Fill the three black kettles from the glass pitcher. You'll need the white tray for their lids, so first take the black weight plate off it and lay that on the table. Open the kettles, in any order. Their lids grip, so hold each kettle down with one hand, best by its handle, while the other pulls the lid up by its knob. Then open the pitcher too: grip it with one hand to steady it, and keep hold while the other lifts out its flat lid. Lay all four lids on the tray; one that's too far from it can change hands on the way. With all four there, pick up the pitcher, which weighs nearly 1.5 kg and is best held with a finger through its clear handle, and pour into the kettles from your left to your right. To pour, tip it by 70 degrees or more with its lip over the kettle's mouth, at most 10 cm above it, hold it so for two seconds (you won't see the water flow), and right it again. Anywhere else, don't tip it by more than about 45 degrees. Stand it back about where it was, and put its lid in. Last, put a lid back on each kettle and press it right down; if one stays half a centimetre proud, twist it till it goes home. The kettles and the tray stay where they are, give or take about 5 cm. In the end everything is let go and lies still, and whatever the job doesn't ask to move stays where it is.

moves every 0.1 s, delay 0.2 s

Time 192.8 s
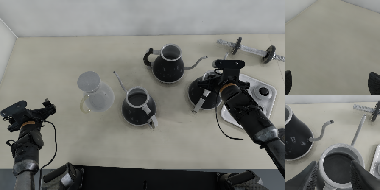C567 R566657331507569572600499491042 L391673312461557572588499548098

R533512499500505500500
R540514499500507500500
R528511499500505500500
R527514500500505500500
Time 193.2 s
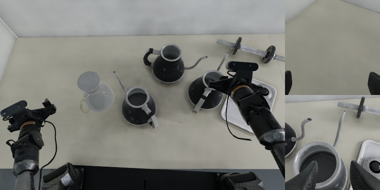C567 R579661330513570570599498484042 L391673312461557572588499548098

R531518500500505499500
R538522500499506499500
R527520500499504500500
R525525502499504501500
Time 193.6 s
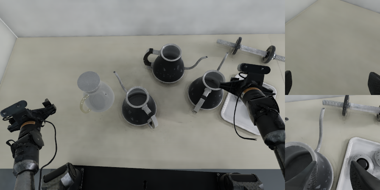C567 R588663329518569570598496478042 L391673312461557572588499548098

R526531503499505501500
R531537504498506500500
R523529503498504500500
R521530503499504501500
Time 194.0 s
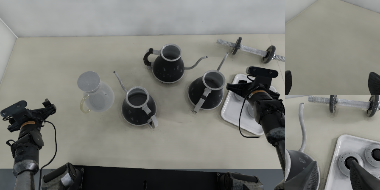C567 R597670330522570568596496473042 L391673312461557572588499548098

R522534505499504501500
R525540505499505502500
R519532503499503502500
R514530504499502502500
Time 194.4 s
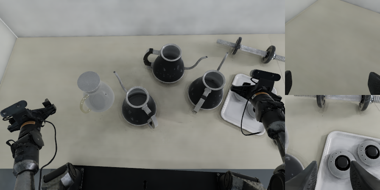C567 R604679331525571566595496468042 L391673312461557572588499548098

R512528506499502502500
R511529506499502502500
R509526504499502502500
R508522504
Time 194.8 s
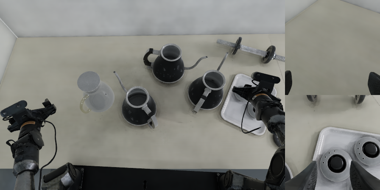C567 R608687333525572564594497466042 L391673312461557572588499548098

R507519503
R506516502500502502500
R505515502
R505514502
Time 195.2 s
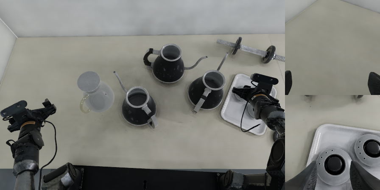C567 R610692334525573564594498466042 L391673312461557572588499548098

R505514503
R505513503
R504509502
R503506501
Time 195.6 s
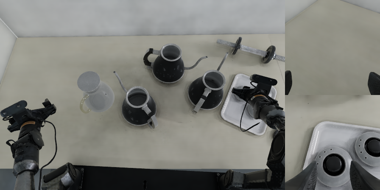C567 R611695334525573563594498465042 L391673312461557572588499548098

R503504501
R503504501
R503505500
R503505500
R502504500
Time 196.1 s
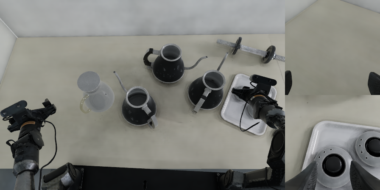C567 R611696335525573564594498465042 L391673312461557572588499548098

R501503500
R500502499
hold
hold
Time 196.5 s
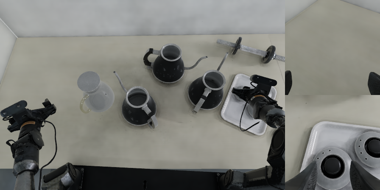C567 R611697335525573564593499465042 L391673312461557572588499548098

hold
R500504500499501501500
R500508501
R501516505
R502522509
R502522510
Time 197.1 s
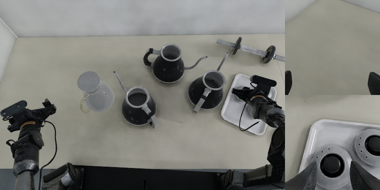C567 R612699335525574563593500463042 L391673312461557572588499548098

R501518511
R501512511
R501509511
R500507510
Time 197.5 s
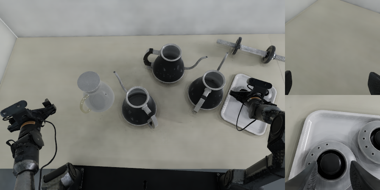C567 R613707336525575562593500463042 L391673312461557572588499548098

R500505509
R499503507
R498503504
R497503502
